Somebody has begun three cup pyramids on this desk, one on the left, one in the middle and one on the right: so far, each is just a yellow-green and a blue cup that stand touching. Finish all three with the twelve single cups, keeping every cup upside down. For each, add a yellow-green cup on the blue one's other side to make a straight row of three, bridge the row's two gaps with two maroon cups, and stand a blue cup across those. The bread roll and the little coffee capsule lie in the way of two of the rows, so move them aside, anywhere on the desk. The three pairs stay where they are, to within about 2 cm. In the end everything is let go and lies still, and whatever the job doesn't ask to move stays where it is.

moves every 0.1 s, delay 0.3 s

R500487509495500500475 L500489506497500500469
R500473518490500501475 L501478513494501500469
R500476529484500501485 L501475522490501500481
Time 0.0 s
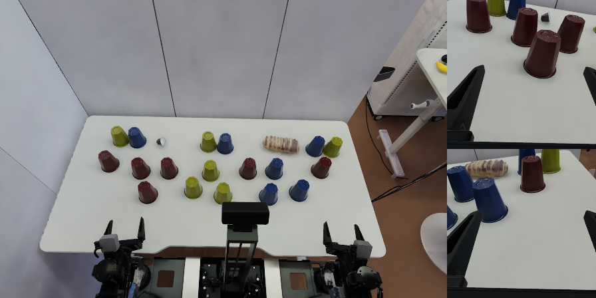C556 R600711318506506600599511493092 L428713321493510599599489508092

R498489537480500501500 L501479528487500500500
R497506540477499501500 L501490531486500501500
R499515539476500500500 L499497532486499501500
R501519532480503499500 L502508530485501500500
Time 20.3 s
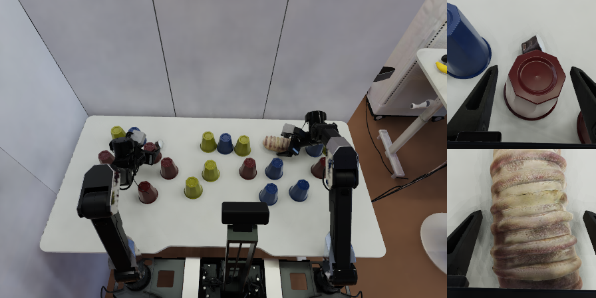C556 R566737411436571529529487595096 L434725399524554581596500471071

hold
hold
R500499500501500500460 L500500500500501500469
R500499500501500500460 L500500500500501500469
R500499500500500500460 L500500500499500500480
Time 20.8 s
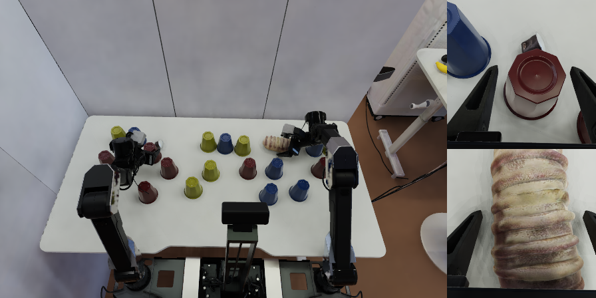C556 R566737411436571529529487595096 L434725399524554581596500471071

R500499500500500500476 L500500500499500501489
R500500500500500500478 L500501500499500500489
R500500500500500500478 L500501500500500500489
R500500500500500500478
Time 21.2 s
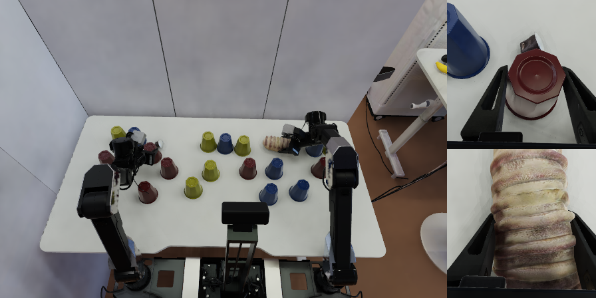C556 R566737411436571529529487595063 L434725399525554580596500471052

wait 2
L500485500
L500470500
L500472500
R500495500 L502465501503500501490
R500491500 L506465498
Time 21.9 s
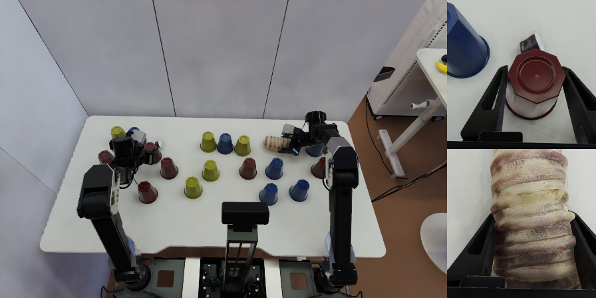C556 R566737411436571529529487595062 L434721398525556579596499471052

R500487501500501500490 L508458499
R500490502 L506468501503501500490
R499491504501503500490 L514474497
R498490505501505500490 L522477493501502500490
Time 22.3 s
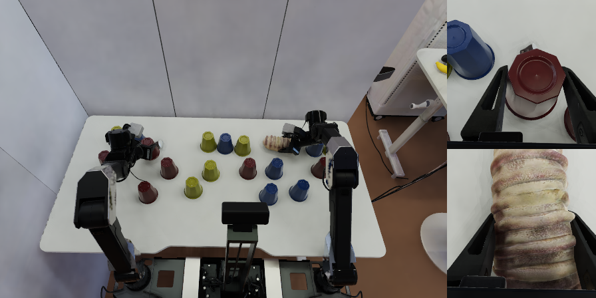C556 R566735411436572529529488595062 L435711398524557579596500471052

R497489505501505500490 L527475492501503500490
R495491505501507500490 L529478493502502500490
R494495507501509499490 L534488492501502500490
R493497506501509499490 L539495492501504499490
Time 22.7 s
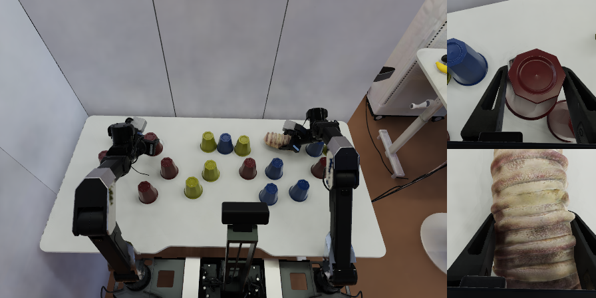C556 R567731413439571534537487592062 L442702396525556579595500470052

R492496505501508500490 L539496493501504499490
R492497504501508500490 L538497494501503500490
R492497504501509500490 L538498495500503500490
R492498503501509500490 L539498497500504500490
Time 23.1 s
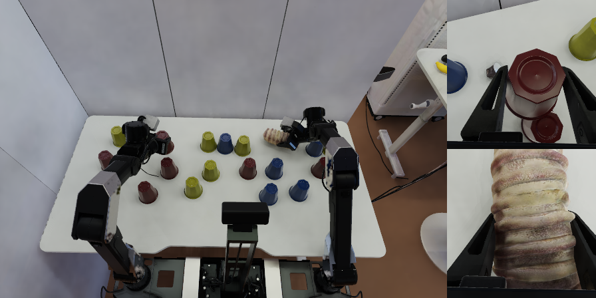C556 R565731416444572541548487587062 L454700394527555579595500468052

R491497503501509500490 L539498499501504500490
R491497502501509500490 L539500501500503500490
R491497501501508500490 L539499502500503500490
R491498500501508500490 L539498504500503500490
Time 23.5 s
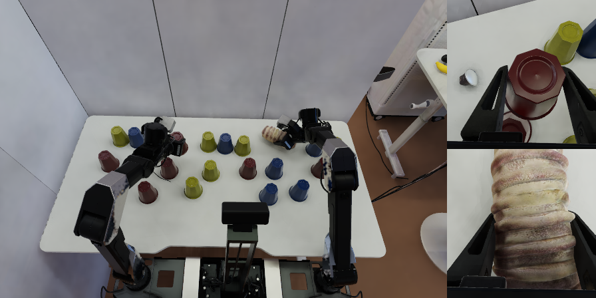C556 R564732418451572549560487579062 L468700392529555578594500465052

R491498500501509500490 L539498505500503499490
R490498499501509500490 L539499507500503499490
R490498499501509500490 L538499509500503500490
R490498498501508500490 L537499510501503500490
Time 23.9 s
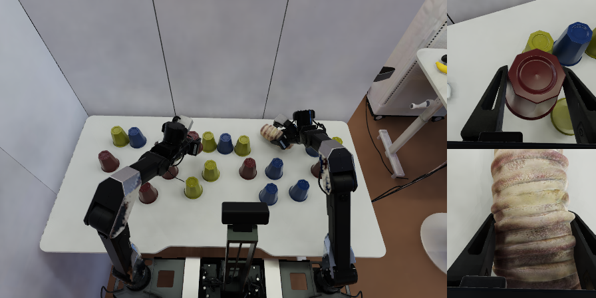C556 R562732419458572555570487570062 L482699394532555577593500462052

R489498497501508500490 L537499511501503500490
R489498497501509500490 L536499513500503500490
R489498496501509500490 L536499514
R488499495501508500490 L534499516500502499490
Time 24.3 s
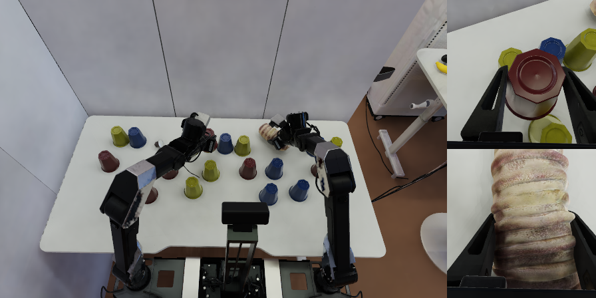C556 R559732419468572561580486558062 L497699399534555576591501459052

R488500494500508500490 L535500516500503499490
R489502494500508500490 L532501517
R490503495501507500490 L528502515501502500490
R491503495501505500490 L521501512
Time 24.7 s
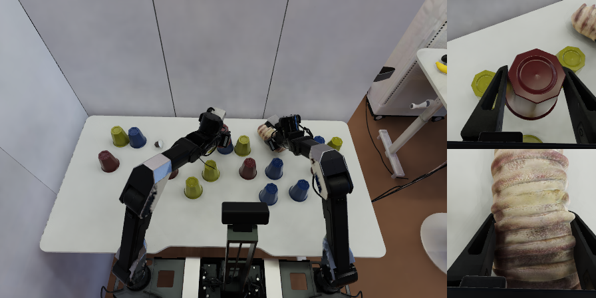C556 R557733417477572565588486546062 L510700405537555575590500456052

R493505496 L513506507
R495505498500502500490 L508509504
R497506499 L506510502
R497506499 L504510501
